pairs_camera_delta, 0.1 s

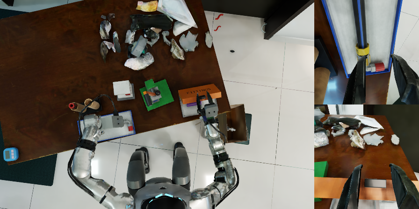R 198 -43 1062, -19 -95 23, 98 -19 0, 35. L -250 110 1096, -1 25 97, 19 95 -24, 30. Camera 1189, 0 -10 -99

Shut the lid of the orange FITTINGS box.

R: position x=-4 y=-6 z=+5 rotation rx=-12.9 ry=+1.1 rz=+0.0 grip=-1 | L: position x=+0 y=+0 z=+0 grip=+1
